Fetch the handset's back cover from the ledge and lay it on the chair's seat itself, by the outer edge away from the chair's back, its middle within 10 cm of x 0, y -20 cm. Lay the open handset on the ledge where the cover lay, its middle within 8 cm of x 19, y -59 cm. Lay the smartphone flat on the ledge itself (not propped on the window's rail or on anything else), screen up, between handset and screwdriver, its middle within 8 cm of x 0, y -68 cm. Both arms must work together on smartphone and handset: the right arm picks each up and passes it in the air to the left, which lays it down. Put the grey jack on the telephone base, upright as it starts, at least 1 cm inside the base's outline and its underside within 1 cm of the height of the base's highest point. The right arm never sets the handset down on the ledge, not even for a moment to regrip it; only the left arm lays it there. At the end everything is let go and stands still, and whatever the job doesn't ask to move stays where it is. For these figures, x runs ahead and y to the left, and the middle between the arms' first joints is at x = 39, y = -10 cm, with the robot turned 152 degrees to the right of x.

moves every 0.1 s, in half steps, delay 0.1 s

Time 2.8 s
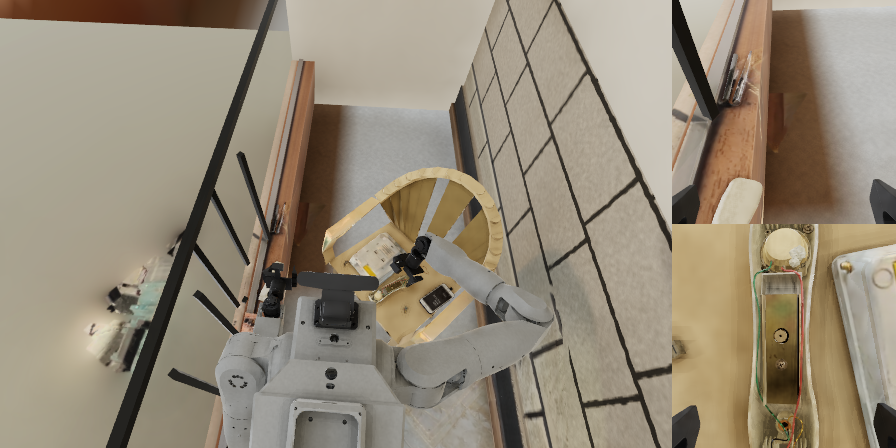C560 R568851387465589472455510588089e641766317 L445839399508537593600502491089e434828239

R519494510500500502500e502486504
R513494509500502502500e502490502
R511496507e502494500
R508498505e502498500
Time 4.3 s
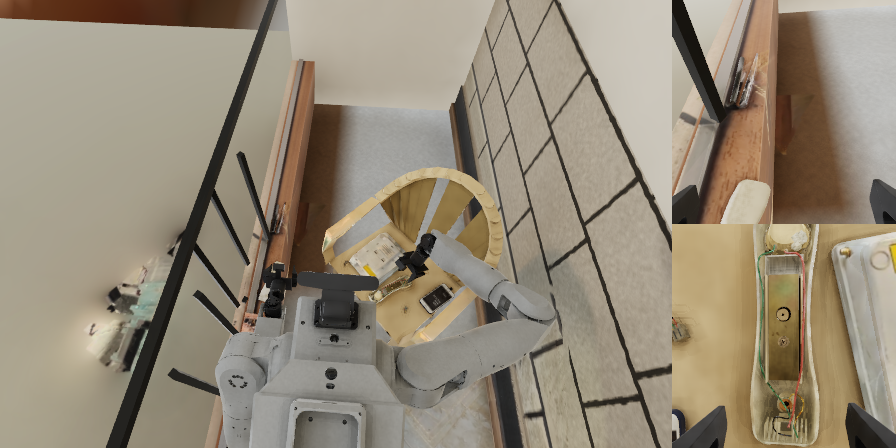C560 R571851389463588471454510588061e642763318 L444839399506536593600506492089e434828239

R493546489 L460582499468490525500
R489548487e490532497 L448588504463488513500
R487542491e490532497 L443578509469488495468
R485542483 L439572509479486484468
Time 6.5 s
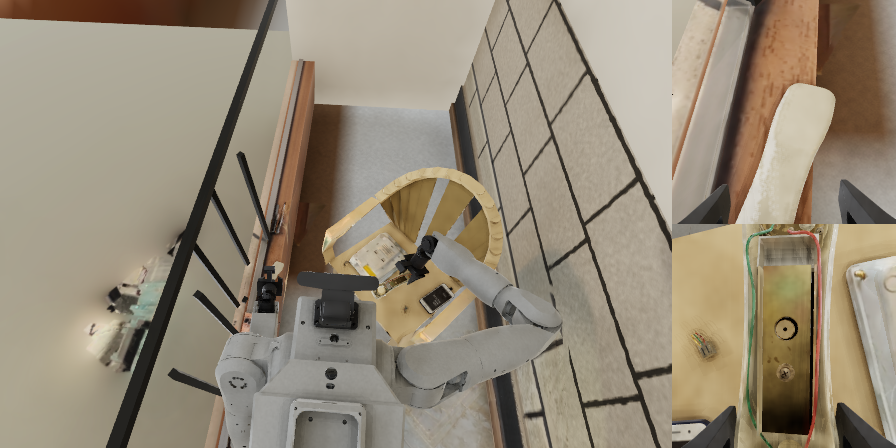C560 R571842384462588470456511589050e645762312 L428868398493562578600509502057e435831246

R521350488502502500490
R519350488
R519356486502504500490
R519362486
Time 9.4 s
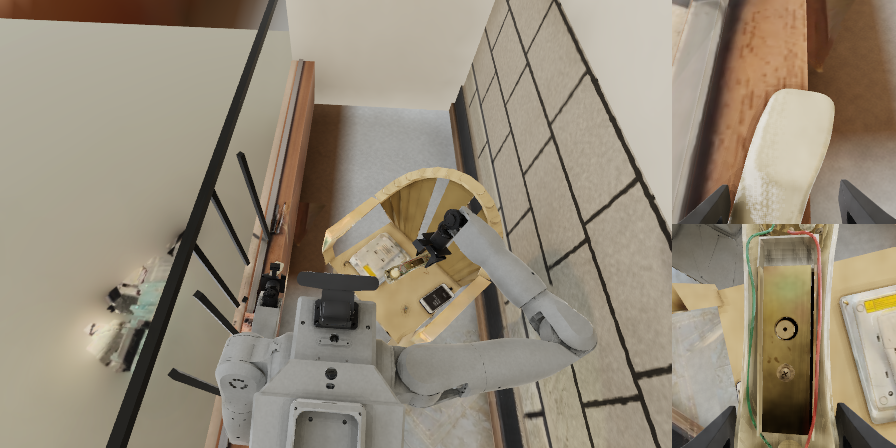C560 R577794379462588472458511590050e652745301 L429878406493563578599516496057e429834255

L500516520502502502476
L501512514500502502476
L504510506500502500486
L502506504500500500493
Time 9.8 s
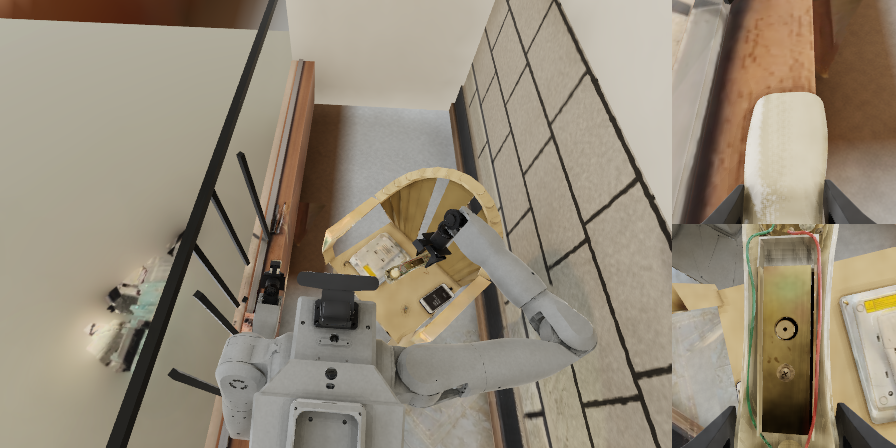C560 R577794379462588472459511590050e652745301 L428880410492561579598518496040e428835258

L500506500498500500493
L500506500498500500493
L500506500
L500506500
L502494500
L504480498
L522460496
L538446497
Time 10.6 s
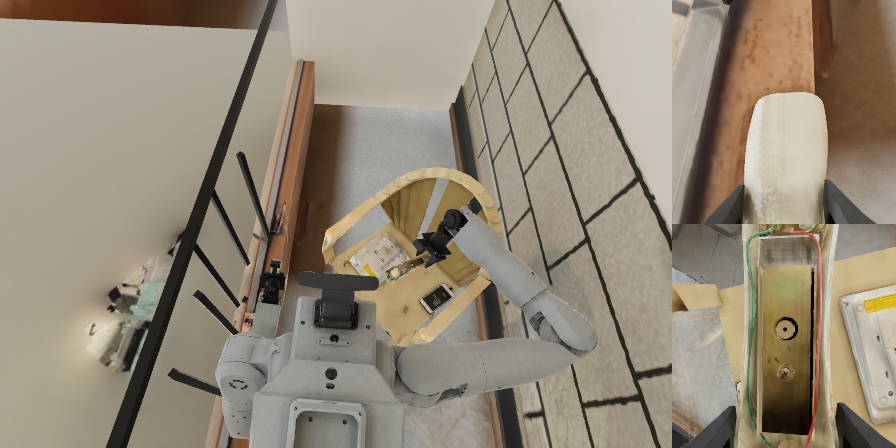C560 R577794379462588472459511590050e652745301 L429880410492562578598518496040e429835258

L567436482506504496490
L585442465505506492490
L595456432503510490504
L597464412503510488500
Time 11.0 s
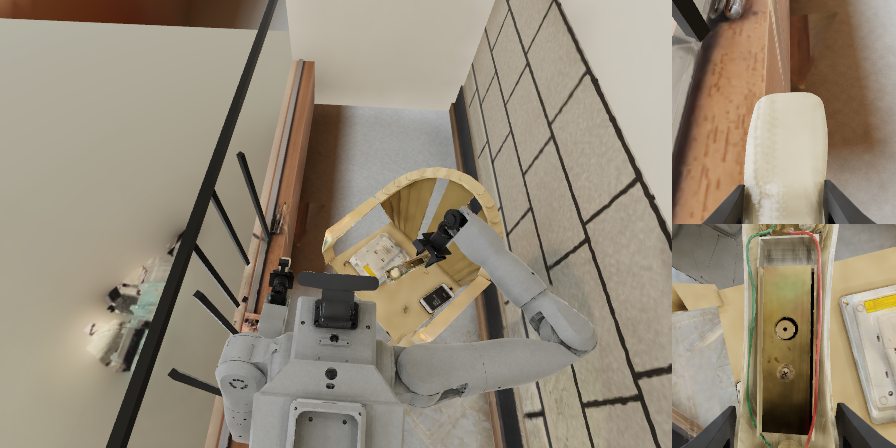C560 R577794379462588472459511590050e652745301 L443869406498560580599514492040e432833253

L594466400505512486490
L594466396505512486490
L584468405505510488504
L575466415505510488500
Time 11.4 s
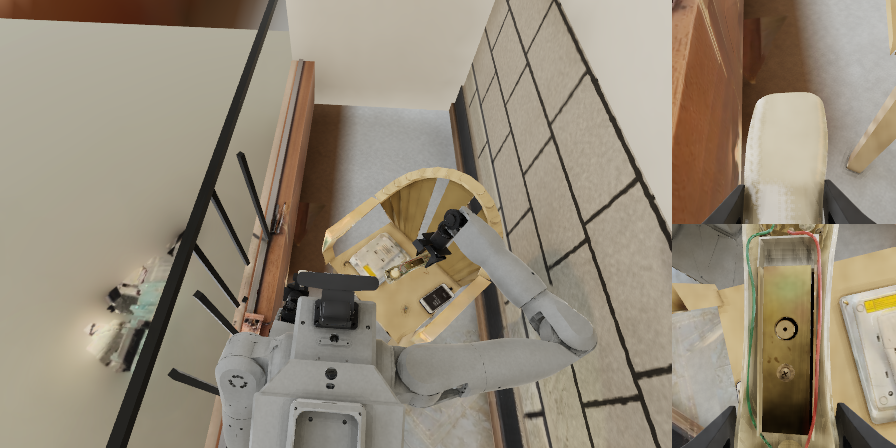C560 R577794379462588472459511590050e652745301 L462864387510559580598506484040e435827237

L553474439505506490500
L535480457503504494490
L515484483
L500486500504500500504e490498497
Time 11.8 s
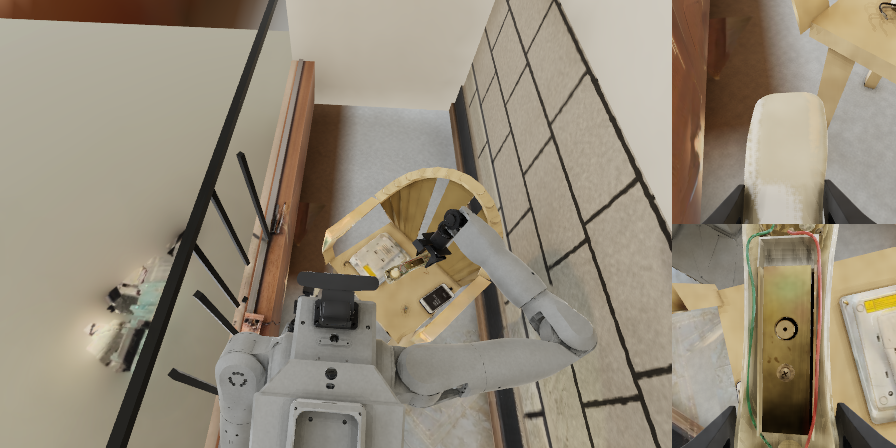C560 R577794379462588472459511590050e652745301 L474862375518558580598499478040e436821226

L497488506e490502503
L497488506
L497490506502500500490
L498490504
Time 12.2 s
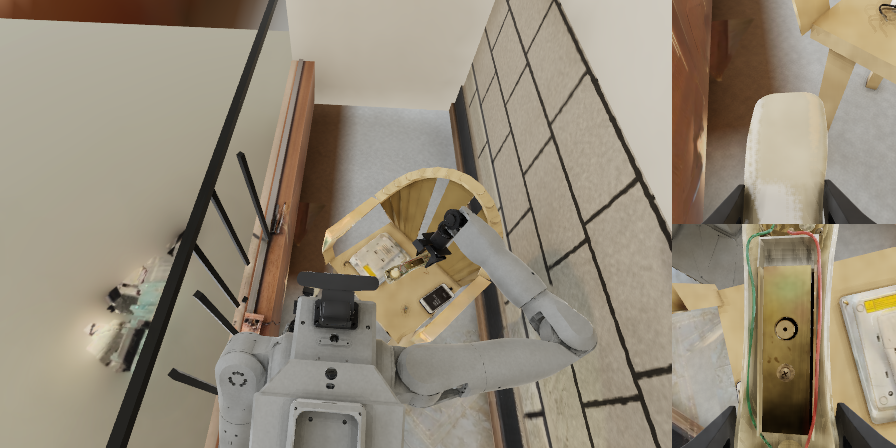C560 R577794379462588472459511590050e652745301 L473861374517557580598500479040e436820225

L500490504502500500504
L498494502
hold
L500498500500500500490
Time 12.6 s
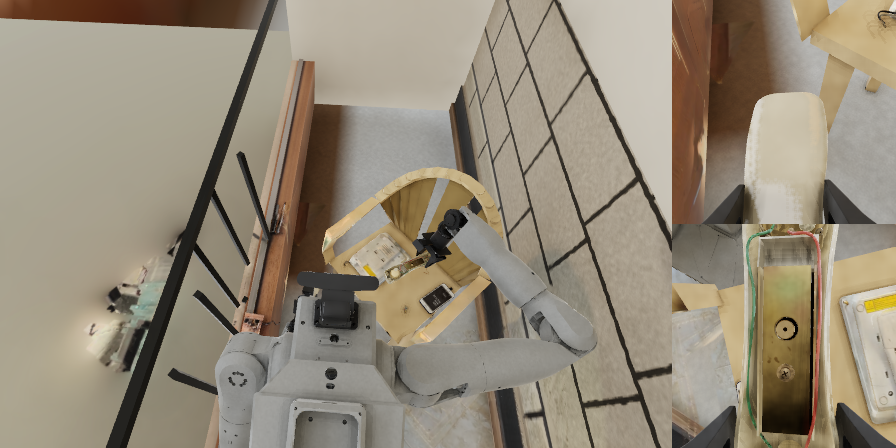C560 R577794379462588472459511590050e652745301 L473860375518556581598500479040e436820225

hold
L500500500500498500504
hold
L500500500500500500490
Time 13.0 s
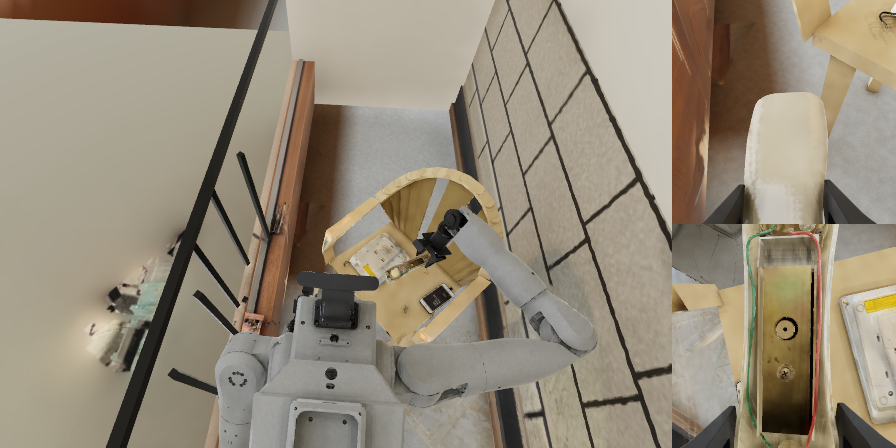C560 R577794379462588472459511590050e652745301 L473860375517556581598500479040e435820225

hold
L500502500500500500504
L504500502e502502502
L510500505502504498500e501504506
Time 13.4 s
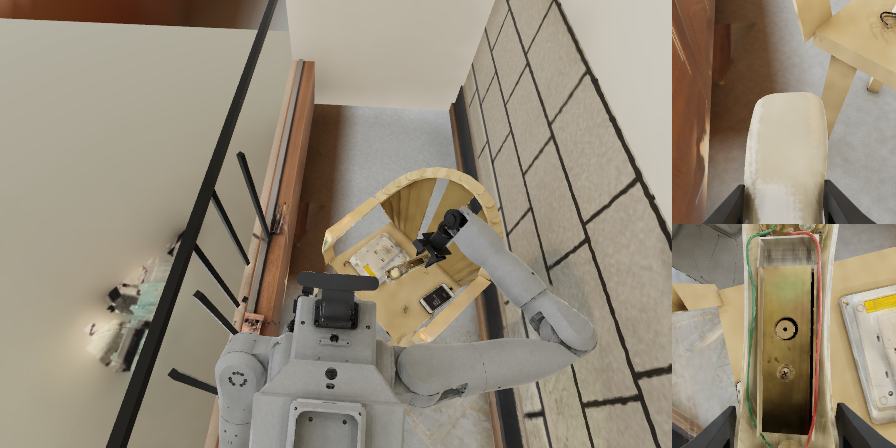C560 R577794379462588472459511590050e652745301 L473860375517556581598501479040e435821226

L521496512504508498490e499508512
L536492517506514496490e500512520
L548492522507518493504e500518526
L556490525509520493500e499520532
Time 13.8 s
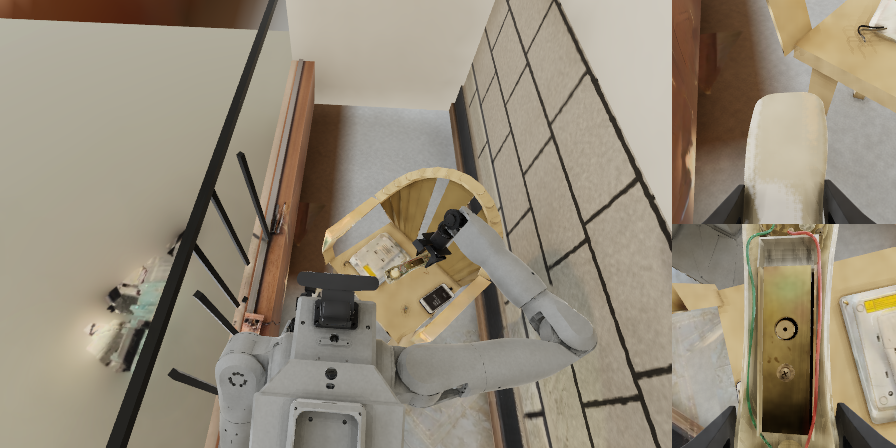C560 R577794379462588472459511590050e652745301 L478858377524553581596498473040e436822228

L565488529510524495500e499524540
L575486530512528495490e498526546
L579482529513530493490e498528550
L585482527513534493504e497528554
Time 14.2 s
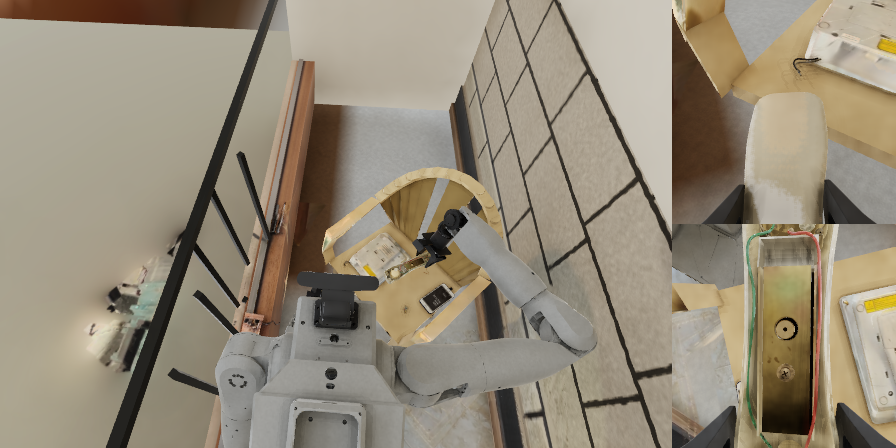C560 R577794379462588472459511590050e652745301 L492856382541546579590495456040e436826235

L586482523514536495500e497528560
L590480521514538497490e497528564
L590478517514542497490e498526568
L589480511514544499504e498526572
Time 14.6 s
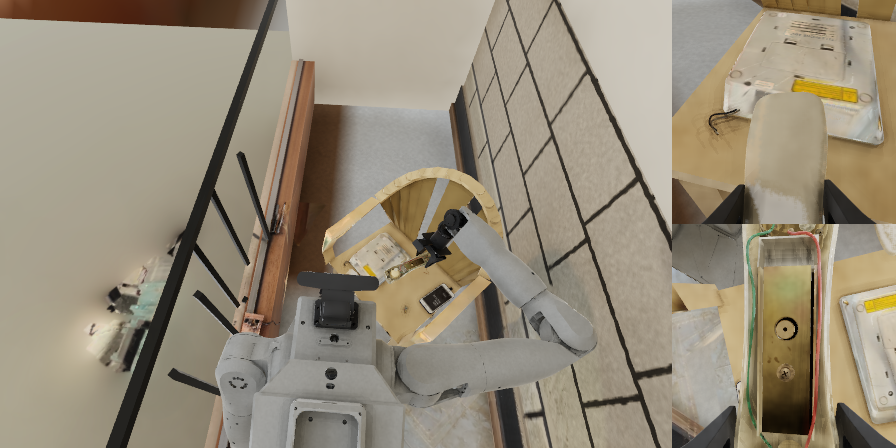C560 R577794379462588472459511590050e652745301 L511852385563538568575496434040e436831246

L583484507516544501500e498524574
L580488499516546501500e498522574
L576492494514546503490e498518576
L567496490513546507490e497516579
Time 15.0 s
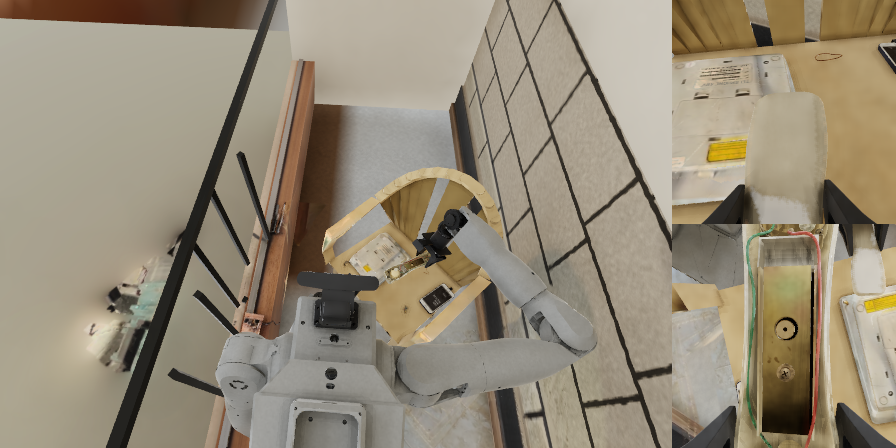C560 R577794379462588472459511590050e652745301 L527849384580531551553502415040e436835258

L559498489513548509504e497514581
L549502488513548511500e499512580
L539508489513546513500e499508578
L531512487511544513490e496506575
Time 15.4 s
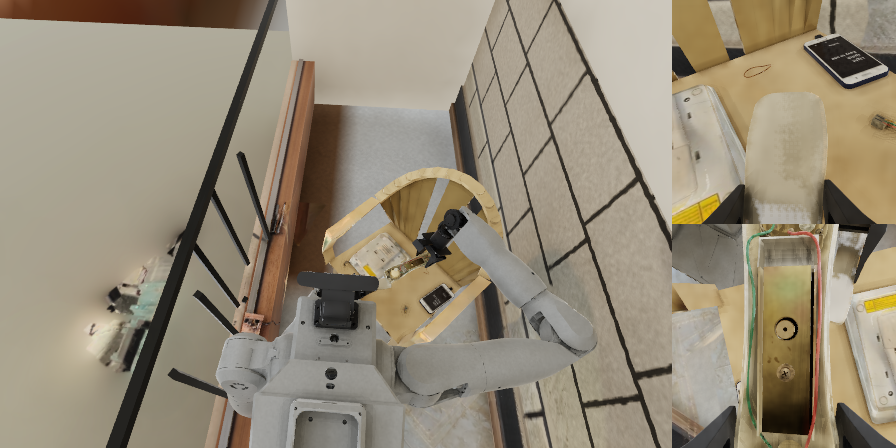C560 R577794379462588472458511590050e652745301 L541849379592534520516513402040e436838275

L521516486511542515490e496502573
L511520489511540517504e496500571
L503520492509538517500e496498567
L498522496507534517500e497496564
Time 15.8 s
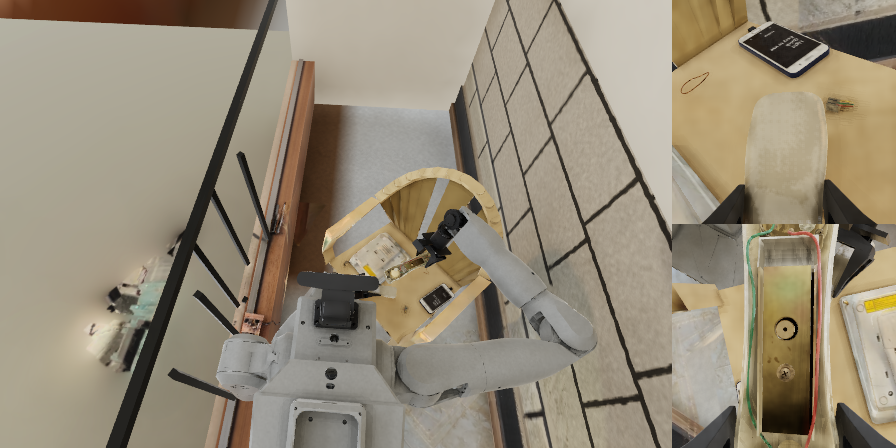C560 R577794379462588472458511590050e652745301 L546852375591541497489519402040e435839287

L492520499507532517490e497496560
L486520501507530517490e499494554
L484518503505526516504e498494548
L484516505505522514500e498494542
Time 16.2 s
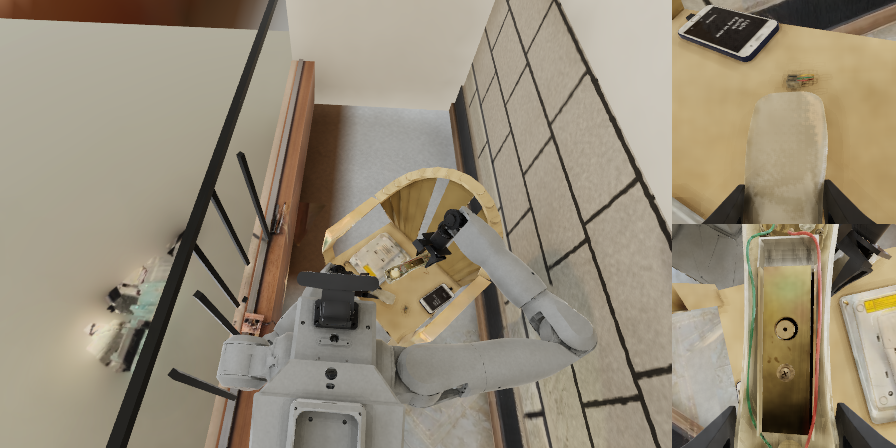C560 R577794379462588472458511590050e652745301 L545856372582553477461520410040e435838299

L484516503505518514500e497494534
L484514505505514512490e498494528
L488510503503510508490e498496520
L492506503501506506504e499498514
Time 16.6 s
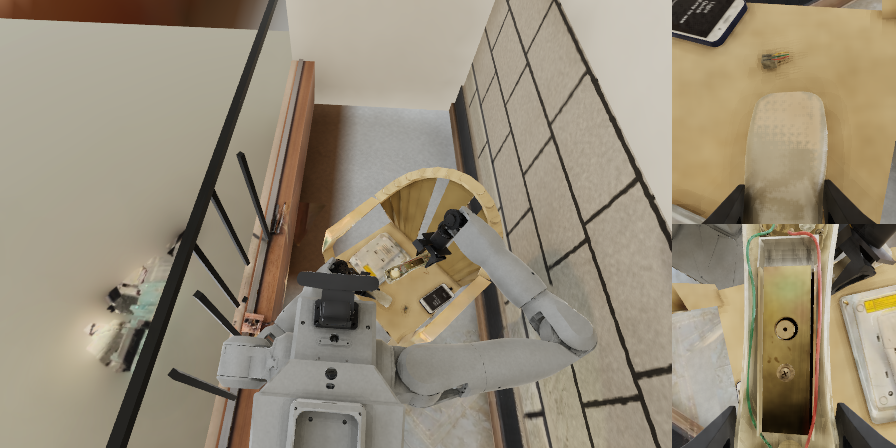C560 R577794379462588472458511590050e652745301 L543859372574560469449519416040e435837305

L494504502e499498506
L496504502
L498504500
L498504500
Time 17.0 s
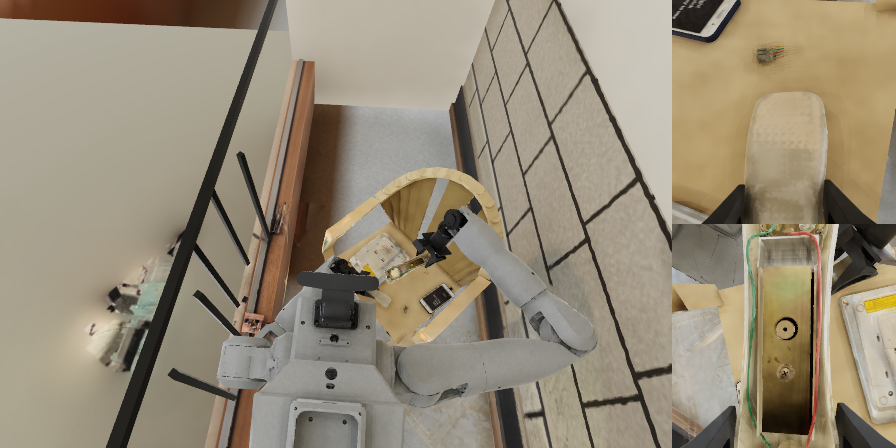C560 R577794379462588472458511590050e652745301 L542859373572561468448518417040e435836306

L498504500500500500490
L498502498500500500504
hold
hold
L500502500500500500490
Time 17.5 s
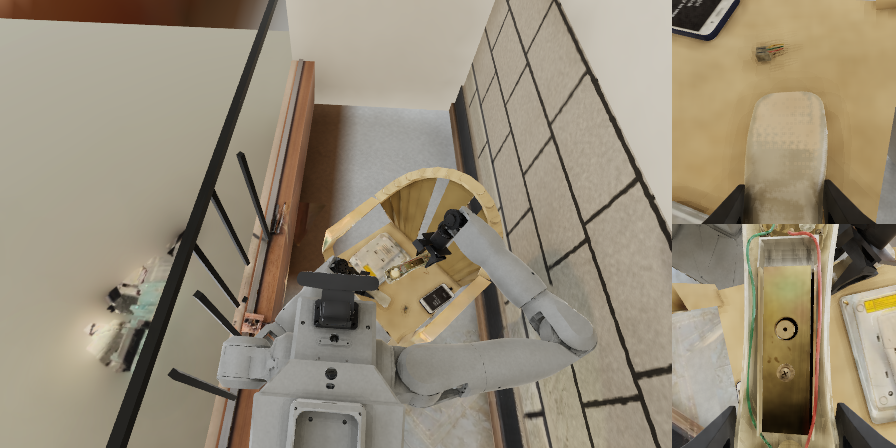C560 R577794379462588472458511590050e652745301 L542859373572561468447518417040e435836306

L500500500
L500506500500500500504
L500512500
L500522500
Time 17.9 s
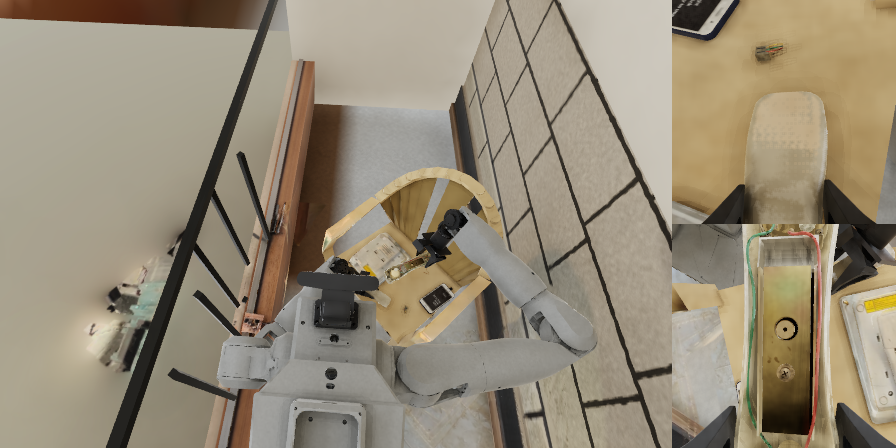C560 R577794379462588472458511590050e652745301 L542860373572561468447518417040e435836306

L500528500
L502528500500500500490e489498507
L502526500500500500504e487498509
L498522498
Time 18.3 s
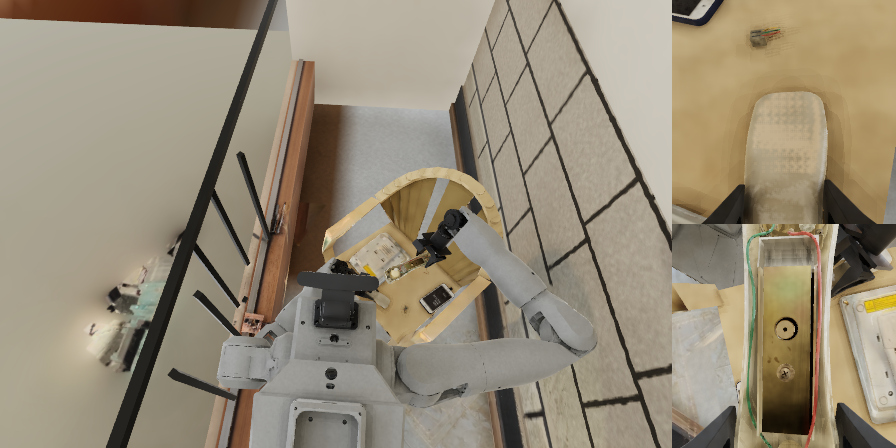C560 R577794379462588472458511590050e652745301 L542865372571562468447518417040e434836306

L498514504
L499504506500500500514
L500502504500500500513
L500500504500500500509
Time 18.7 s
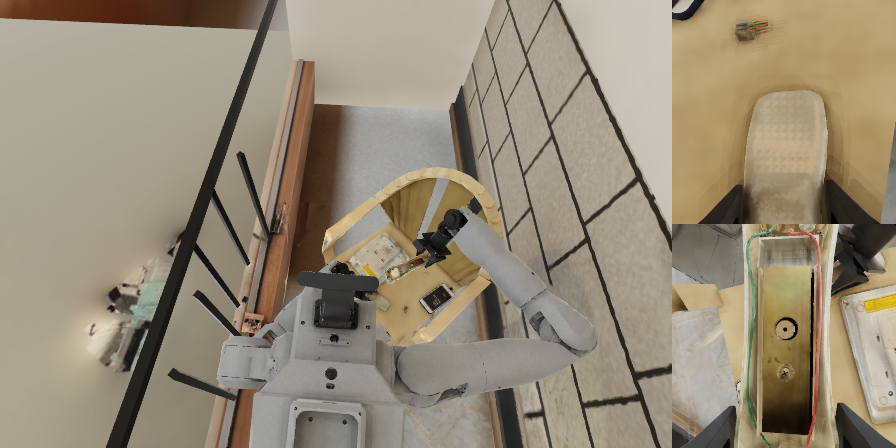C560 R577794379462588472458511590050e652745301 L542868371571562466446517418042e433836307

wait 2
L500498502
L498488502
L496478502
L506468501498498500500
L516460499498496502500
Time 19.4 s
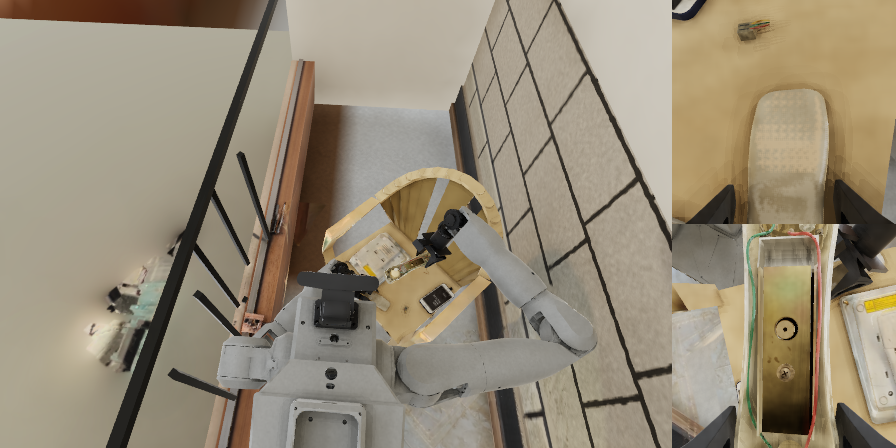C560 R577794379462588472458511590050e652745301 L541866372571562467446517418051e434836307

L551470486492494505500
L580482475488492505500e547500510
L613496462486492505500e571500506
L621512456485492507500
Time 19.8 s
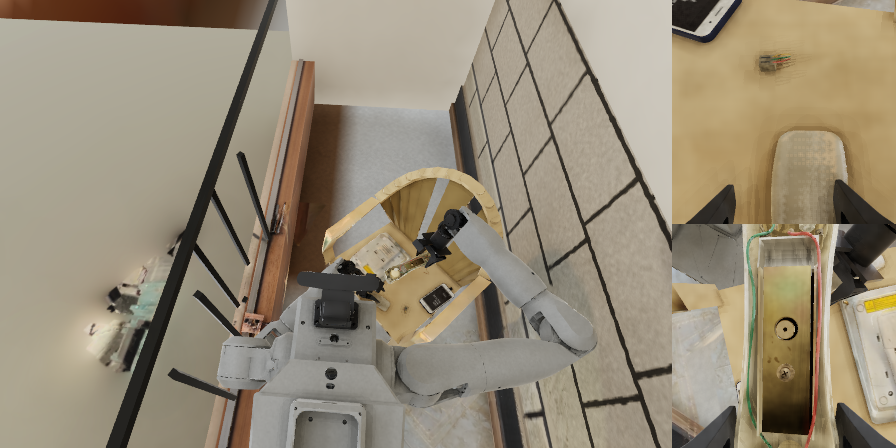C560 R577794379462588472458511590050e652745301 L551862370570563467449511414051e439836309

L600512468487492507480
L578510475490492505480
L543504486494496502490
L518502496
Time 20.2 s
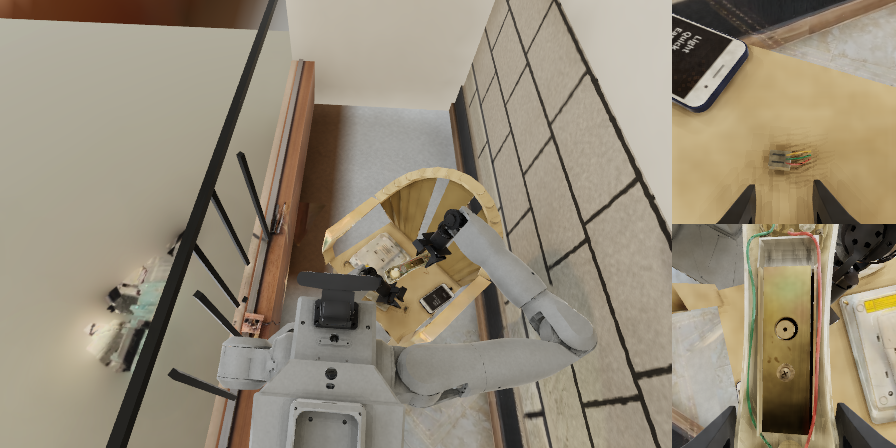C560 R577794379462588472458511590050e652745301 L568864363569563464452503412030e452836308

L502504502
L498502504e491498509
Le491500509
L497500506
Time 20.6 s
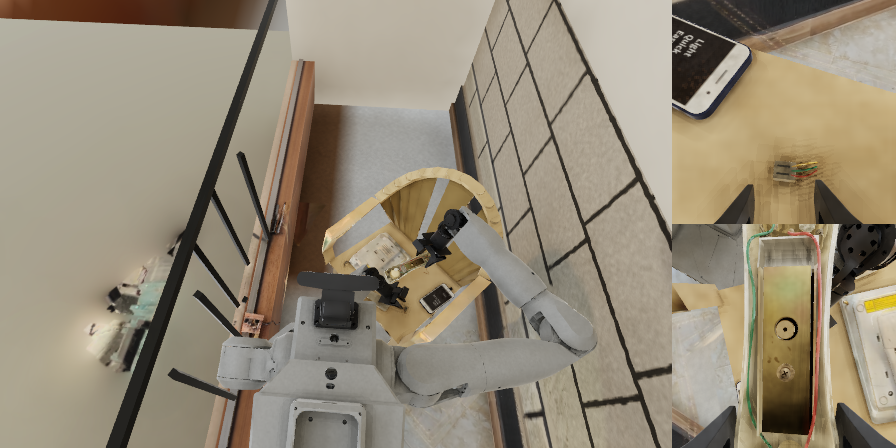C560 R577794379462588472458511590050e652745301 L571864362569563464453501412031e453836308

hold
hold
hold
L500506498500500504500
L498512498503500508500
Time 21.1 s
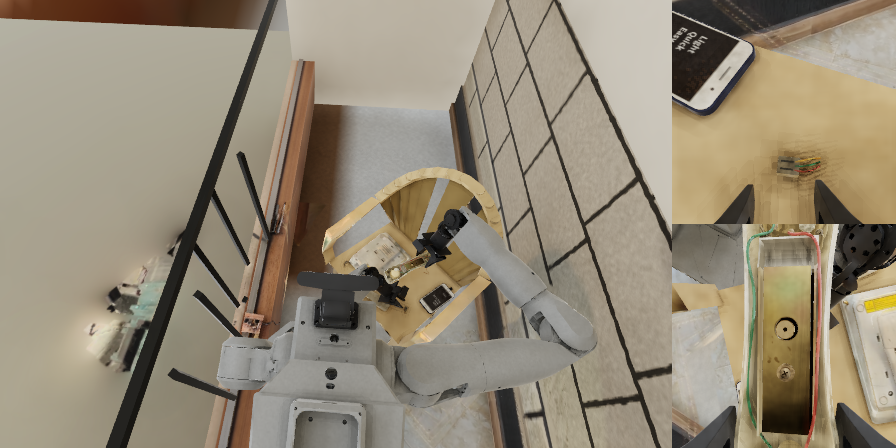C560 R577794379462588472458511590050e652745301 L570864363569563465454501411031e453835309

L498516498505500508500
L496516500507500507500
L496514502504498506500
L496514502e489498513
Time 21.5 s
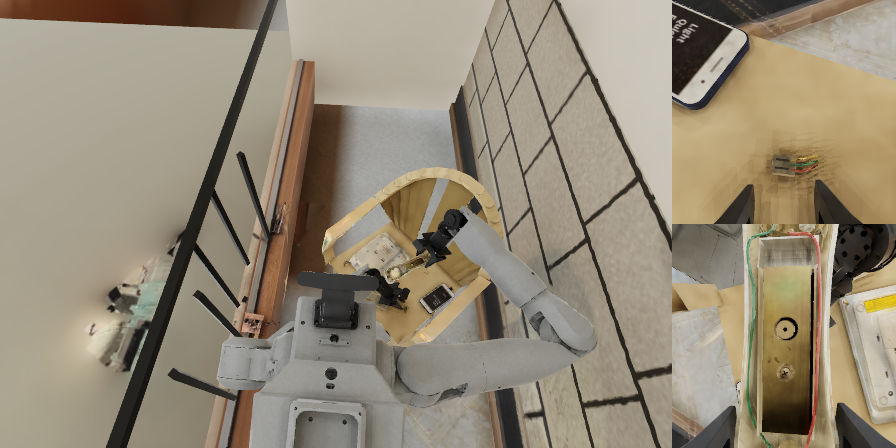C560 R577794379462588472458511590050e652745301 L570866363567567466454501411031e452835310

L498512500e489498513
L496514502
L496514504
L498512502
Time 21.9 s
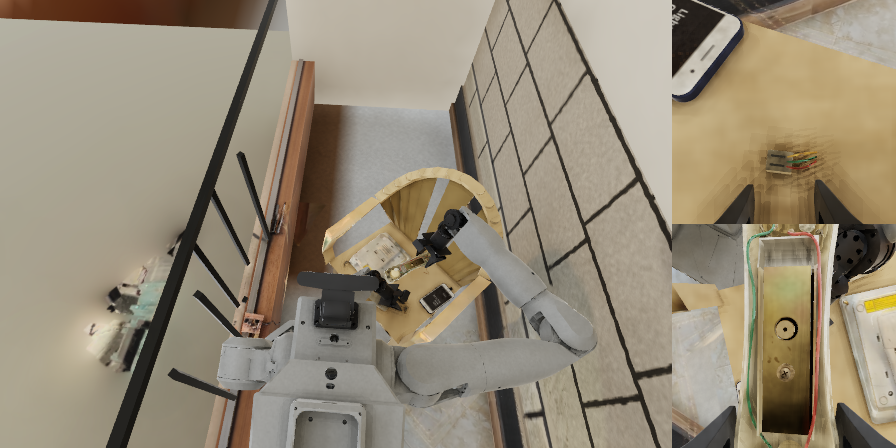C560 R577794379462588472458511590050e652745301 L570870362565569467454501411031e451835311

L500512500
L500514500
L500500500
L500500500
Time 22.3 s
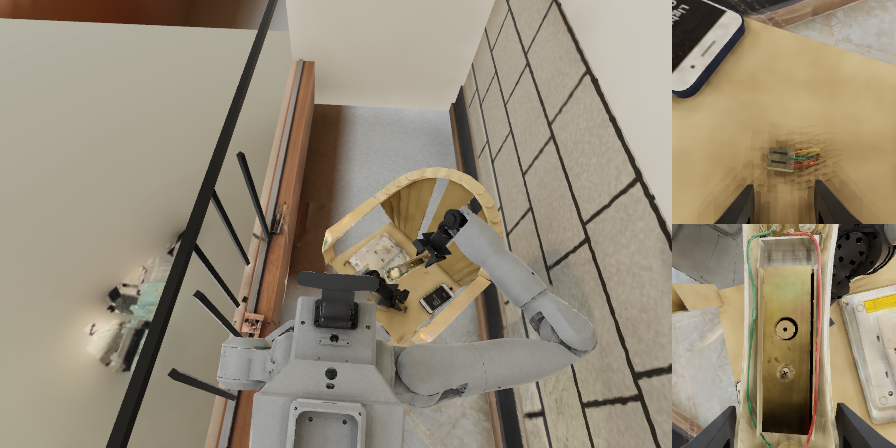C560 R577794379462588472458511590050e652745301 L570870362566568467454501411031e451835311

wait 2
L502500500
L506500499
L514498495
L521496492
L525498488
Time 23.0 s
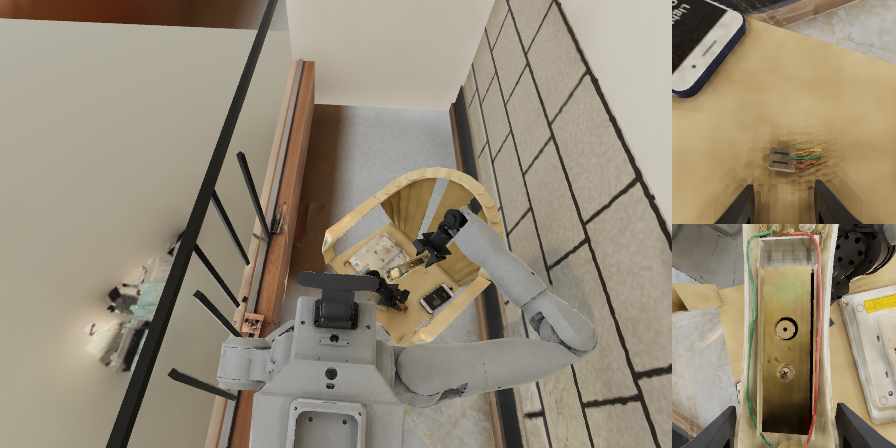C560 R577794379462588472458511590050e652745301 L570870362566568467454501411031e451835311

L529498486
L521500488e505496514
L514500495e499496516
L506500498500502500475
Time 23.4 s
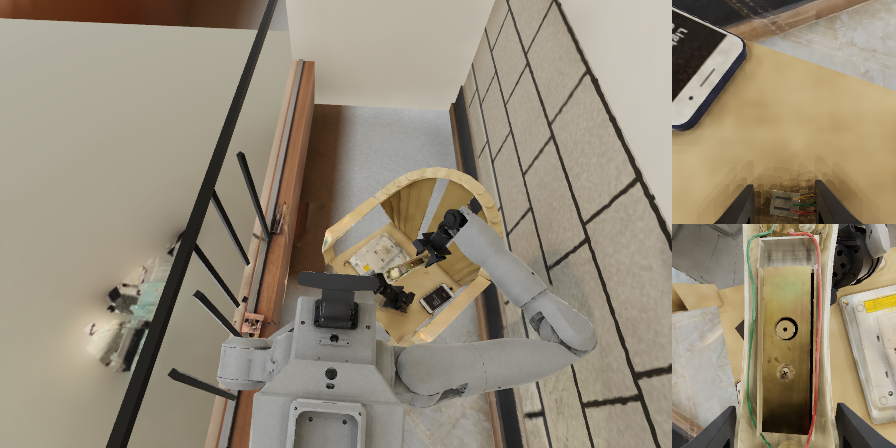C560 R577794379462588472458511590050e652745301 L576870359566568468454502411031e454835311

L496502504500500500475
L496502504498500500486
L496500502500500500494
L498502502500500500494
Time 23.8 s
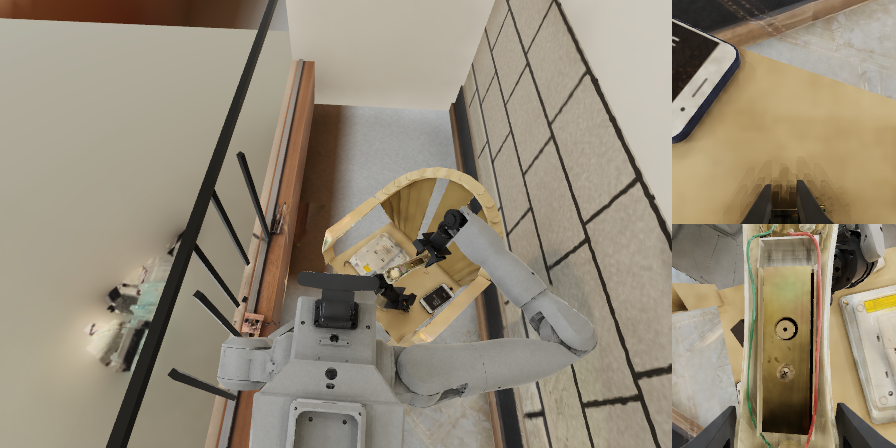C560 R577794379462588472458511590050e652745301 L576870359565568467454502411013e453835312

L498500502500500500495
hold
hold
hold
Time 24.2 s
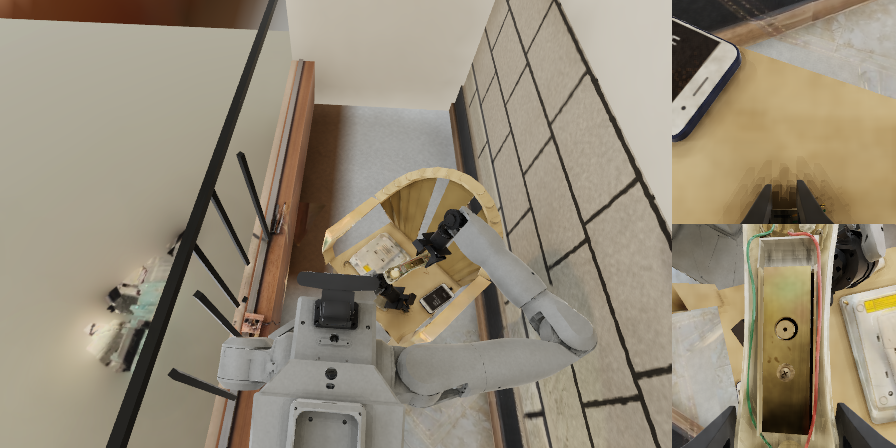C560 R577794379462588472459511590050e652745301 L576870359565568467454502411013e453835312

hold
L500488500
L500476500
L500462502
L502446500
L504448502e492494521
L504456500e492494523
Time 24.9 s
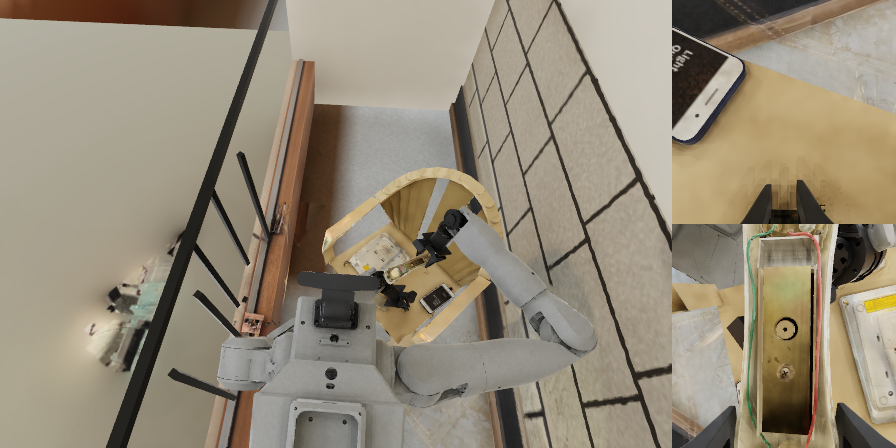C560 R577794379462588472459511590050e652745301 L576863359565568467454501411008e453834313

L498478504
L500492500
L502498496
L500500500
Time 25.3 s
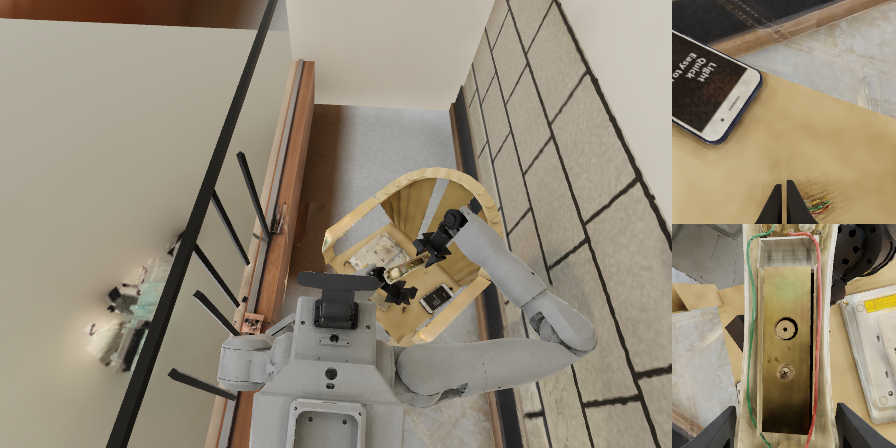C560 R577794379462588472459511590050e652745301 L575859362566569468455502411003e451833317

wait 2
L502498496
L494504497500498500529
L484512499500494500529
L472520502500490500517
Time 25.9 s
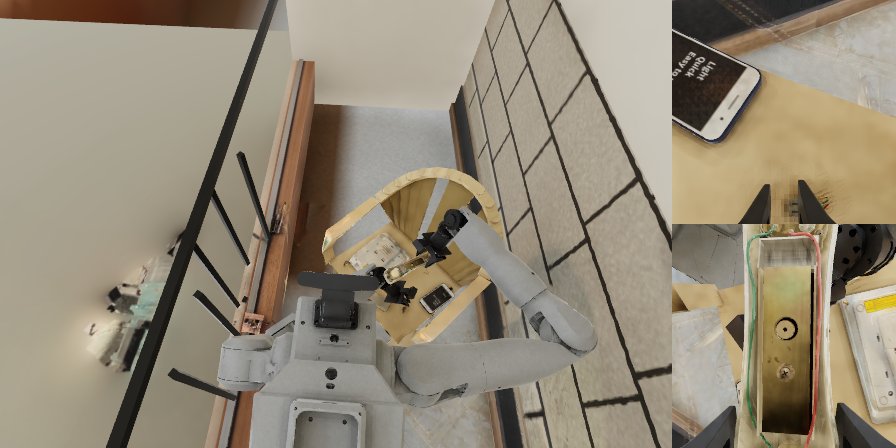C560 R577794379462588472459511590050e652745301 L575859362566569469455502411022e451834316

L464526501498490500500
L468524501498492500500
L476520500498492500500
L490508499
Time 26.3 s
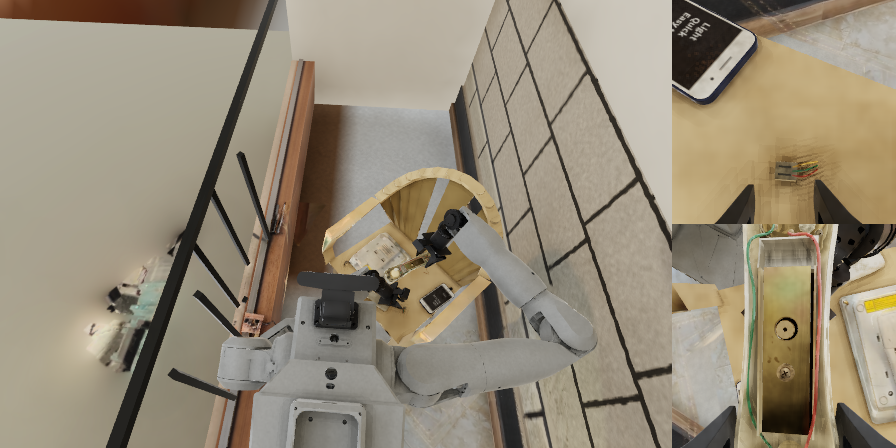C560 R577794379462588472459511590050e652745301 L568864363567569472460502408031e446835312

L498500496
L502496498
L504496498
L504498500
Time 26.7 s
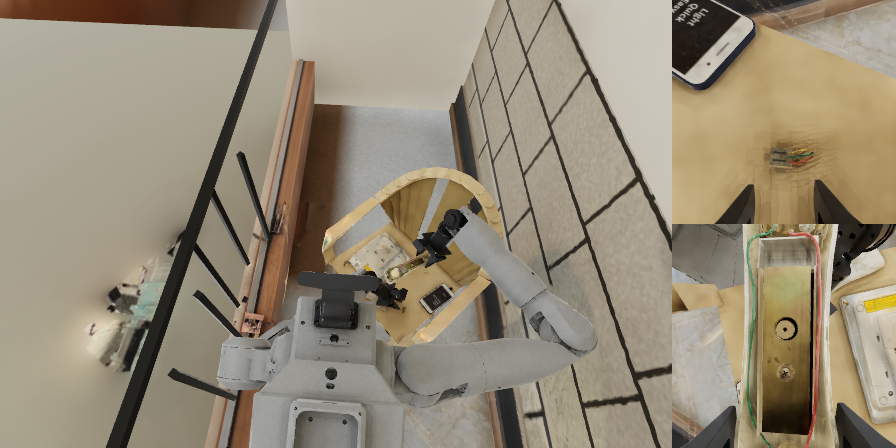C560 R577794379462588472459511590050e652745301 L567865362568569473462501408031e444836311

hold
hold
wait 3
L502506498
L502510498
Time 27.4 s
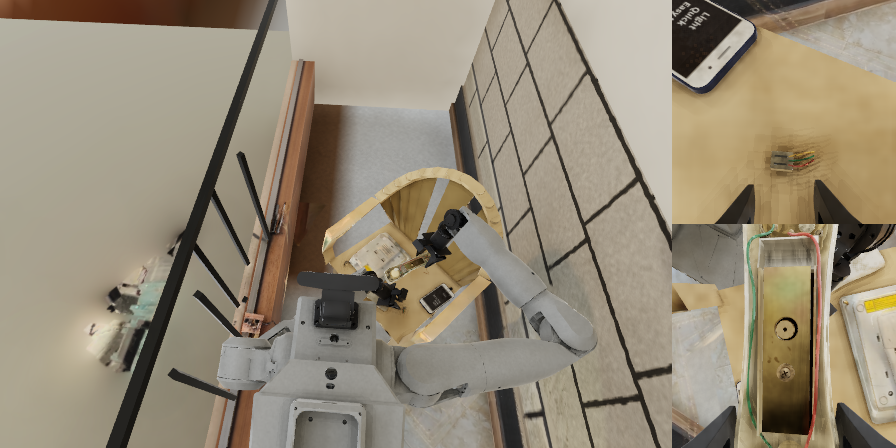C560 R577794379462588472459511590050e652745301 L567865362568568473462501408031e445836311

L502510498
L502514500
L502516498
L502512496
